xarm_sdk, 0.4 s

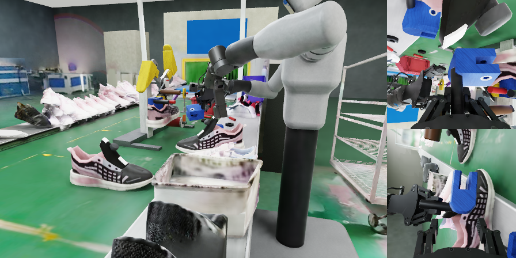R 401 67 162, 12 96 -26, 22 -28 -93, 56. L 391 150 176, 38 -69 -62, 84 54 -9, 17. Camera 146 1144 328, 27 -93 -25, -96 -28 1
right.set_servo_cartesian([401.5, 67.2, 161.5, -105.8, -14.4, -3.3])
right.set_gripper_position(659)
left.set_servo_cartesian([390.8, 149.9, 175.8, -171.6, 51.1, 129.5])
left.set_gripper_position(199)

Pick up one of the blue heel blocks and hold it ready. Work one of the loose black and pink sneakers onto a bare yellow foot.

right.set_servo_cartesian([329.9, 51.9, 163.0, -106.9, -32.9, 11.9])
right.set_gripper_position(526)
left.set_servo_cartesian([410.2, 198.5, 180.5, -145.5, 47.0, 163.3])
left.set_gripper_position(0)
